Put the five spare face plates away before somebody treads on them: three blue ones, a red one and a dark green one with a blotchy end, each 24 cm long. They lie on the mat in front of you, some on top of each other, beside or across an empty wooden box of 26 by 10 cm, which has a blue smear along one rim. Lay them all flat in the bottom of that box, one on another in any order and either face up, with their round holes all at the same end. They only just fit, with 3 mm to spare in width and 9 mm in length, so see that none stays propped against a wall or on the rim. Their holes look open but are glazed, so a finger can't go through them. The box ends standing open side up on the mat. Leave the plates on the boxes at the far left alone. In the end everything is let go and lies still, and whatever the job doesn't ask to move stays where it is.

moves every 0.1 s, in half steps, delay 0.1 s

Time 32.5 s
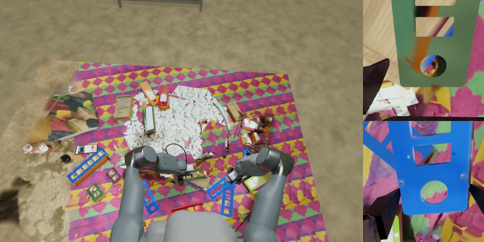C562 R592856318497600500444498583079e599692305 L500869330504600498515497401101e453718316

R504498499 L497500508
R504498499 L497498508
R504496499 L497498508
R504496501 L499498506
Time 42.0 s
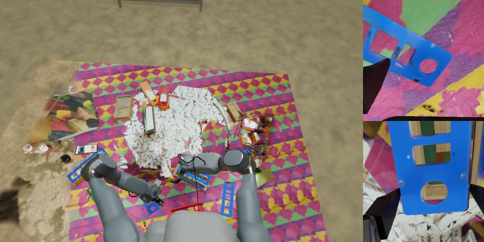C562 R516858344494599516454511412079e571716310 L457864287505600493587492452100e409715303

R488500508502496500490 L495502491500494500500
R487498506 L495502491500494500500
R492498509 L497500493
R501498508
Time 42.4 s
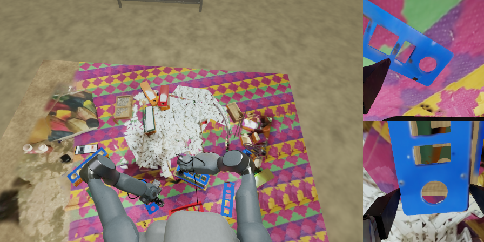C562 R513858344493599516456511411079e570717310 L456865286506600494589492455100e408716302

R503498507e509506497
R503498505e511506498
R503500507
R503498507
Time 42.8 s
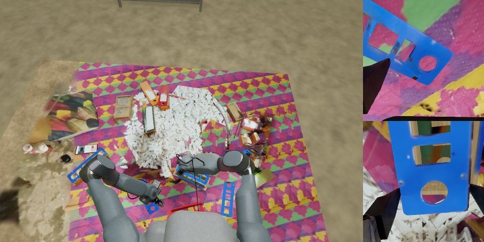C562 R513858344493599516457511411079e570718309 L456865285506600493589492455100e408716301

R503498505
R501498504
R502500502
hold
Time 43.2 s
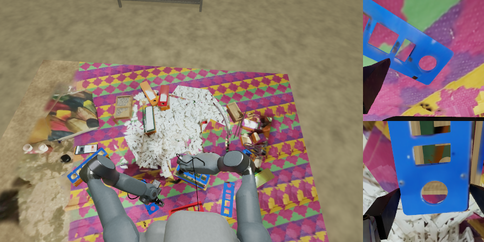C562 R513858345493598516456512411079e571718309 L456865285506600493589492455100e407716301

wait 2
R496510487 L492508490502482502500
R491522472502502500490 L483514479502466502500
R489526472 L479520468500462500500
R489524480 L482522473502464500500
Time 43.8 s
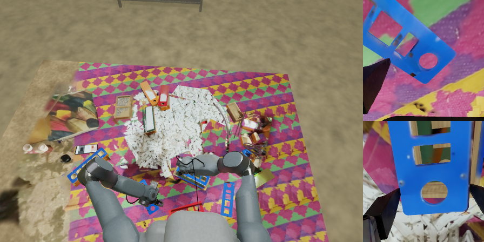C562 R513861342494598517455513411079e571720309 L454866283506600496595493470100e405718298

R493518495 L485524479502464502500
R495518495 L487524481502462502500e474534461
R495528493e498534487 L490524490504464503500e476532461
R497534495e496540485 L493522491502468502500
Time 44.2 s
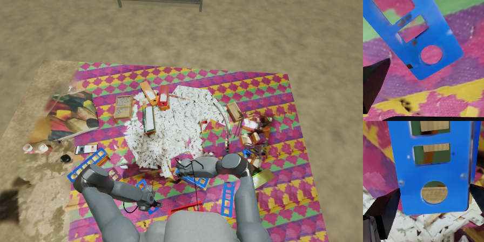C562 R512865341494598517456513411079e570724308 L451871278505600499600495496100e400723292

R499532496 L499516496502476500500
R500516502 L496516497502472500500
R496504501 L497518495502468502500
R496500499 L498514498500480502500
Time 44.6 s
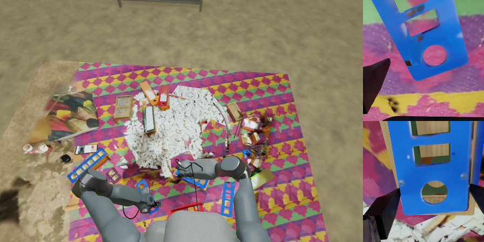C562 R512869340494598517455512411079e569728306 L451874276504600501598496518100e398728288

R496500499 L500512500500478502500
R496500499 L500514502502468502500
R496500499e505510495 L500512498502478500500e490520476
R496500499e507512495 L500512498502476500500e487520471
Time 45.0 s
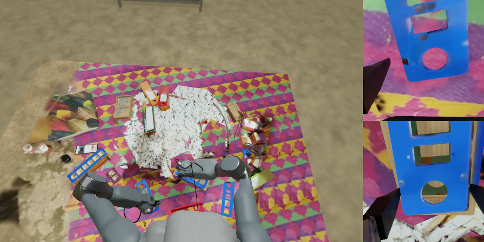C562 R512869340494598517456513411079e569729306 L451876276502600502593497535100e397731285

L498512500502466502500
L500510500500478502500
L500508502
L500506502e496510487
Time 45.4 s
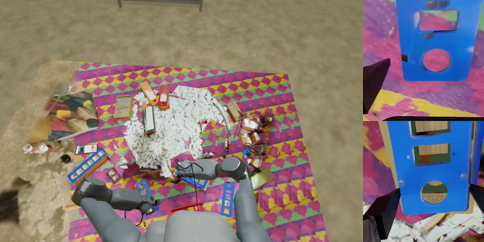C562 R511869340493598517455512411079e570730305 L451878275500600503587498550100e396734281

L502504498e496508487
hold
hold
hold
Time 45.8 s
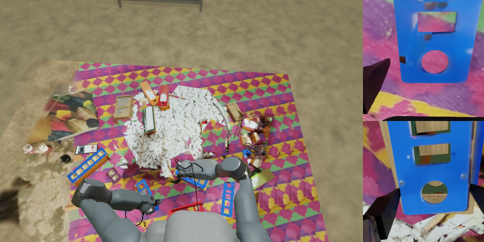C562 R512869340493598517455512411079e570730305 L451879275501600503586498550100e395735280

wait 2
R500484500500500498524 L500500500500502500465
R502468500500500498524 L498502498500502500465
R525464494498512500519 L498500498500500500474
R553472487496526501506 L498500498500500500487
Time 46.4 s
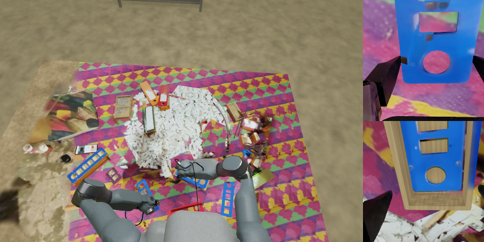C562 R513866340495598517454513412099e572728306 L451879275501600503587498550079e395735279

R541486487496518499500 L498500498500500500487
R537494484496514499500 L498484498500500500487e486496485
R550496482498516502500 L498468498500502500490e477486482
R572500482498520500500 L504458499
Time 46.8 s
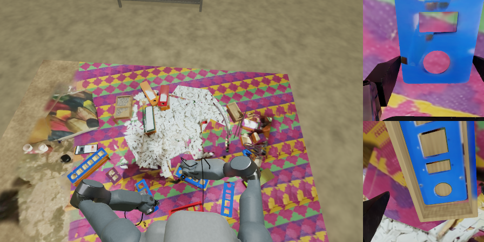C562 R523863336497599515442511419101e581726305 L450877275500600503587498549079e394734278

R547500484498514500500e529484499 L508468499500502498490
R539498484498514502500e524480500 L504472503500512498490
R557498486498516500500 L500472500500522498490
R576502483496520499500 L496468497500524498490
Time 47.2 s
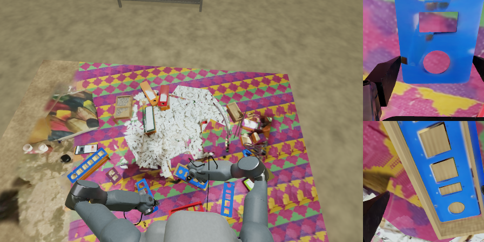C562 R534863332499599514433509427101e589724303 L450871275501600503590498544079e391731277

R549500484498514500500 L498478498500516498490
R547500486498514500500 L502480500498516498490
R554500481498516502500e534480492 L506478503498522498490
R572500482498520502500e541478487 L505474507500524498490
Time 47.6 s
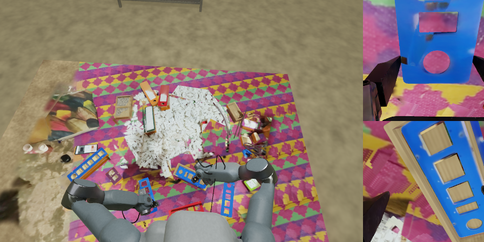C562 R546864328501599511424508435101e597723300 L450867274503600502595497530079e389727277

R551498487498512500500 L504482503500514500490e491492492
R549500486496514499500 L506486503500514500490e493496493
R556500483498518502500 L509486506498520498490
R574500484498522500500 L511484508498524498490
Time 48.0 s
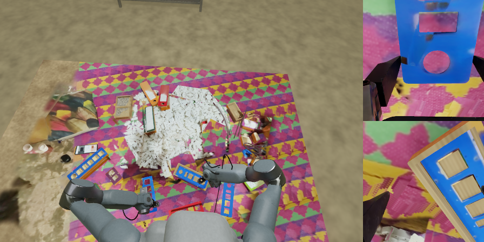C562 R557864324501600509417506444101e604720298 L450863275504600501598496517079e388725277

R549500486498514500500 L506488511500516498490
R545500487498514502500 L509490508500518498490
R558500484498518502500 L510488510500524498490
R572500482498522500500 L514488513500526498490
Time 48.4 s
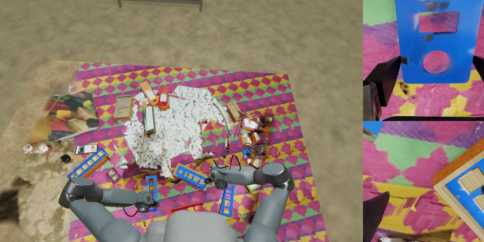C562 R568864320502600507411505454101e612719293 L451861277505600500600495503079e388723279

R568502481496524501500 L516490515498526498490
R568504481496526501500 L517490517498530498490
R559506488498522502500 L513492520500524498490
R557512486498524502500 L514494523500526498490e508500510
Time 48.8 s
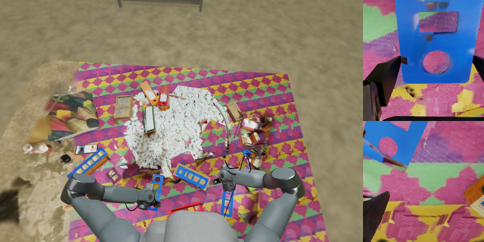C562 R582864316502600504405504470101e620717287 L453860280506600498598494483079e390721282

R562518484498528502500 L516496523498534498490e512502514
R547514488498520502500 L515496521498522498490
R540520491498522502500 L514496525500522500490
R540528491497528504500 L517498529498532500490
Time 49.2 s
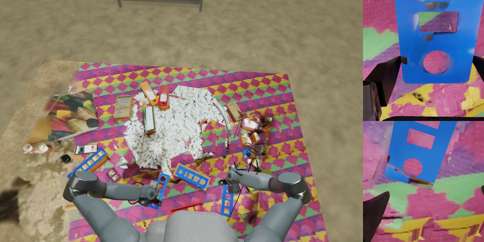C562 R591867312501600502401502486101e625718282 L455859284506600495593493465079e392721285

R544540489496532501500 L524496537498538498490
R536544492496534501500 L519498542500538498490
R516542501497534504500e496538485 L521498542498538500490
R508538501497532504500e495540485 L521498542498538500490
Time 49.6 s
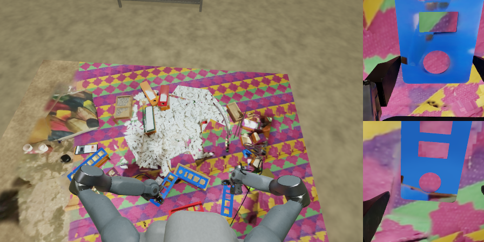C562 R597874309499600499400499508101e625722279 L460859290505600492580491441079e398720292

R504532503500518502500 L524496547500538500490e559472559
R501526504 L523498545498538502490e568466565
R497514504 L524496551498540502490
R497504504 L521498552500538502490
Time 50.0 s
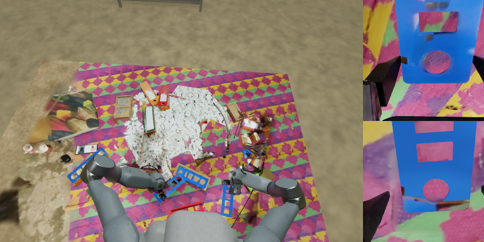C562 R597880308498600498402498519101e624728277 L466858299503599488561489421079e410716302

R497500504 L526498551500538502490e579468550
R497500504 L530496550498538502490e592462555
R497500504 L530496560500538502490
R497500504 L530498560502538502490
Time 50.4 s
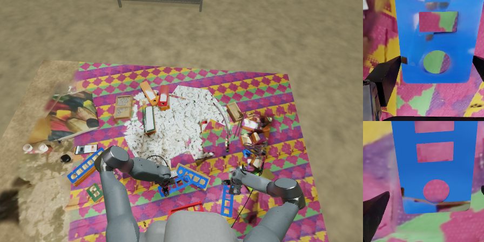C562 R597880308498600498402498519101e624728277 L473858308499599486537487408079e426711312

L535498555500538502490e600468534
L537496553498538502490e607466529
L536496563502538502490
L536496561502536502490
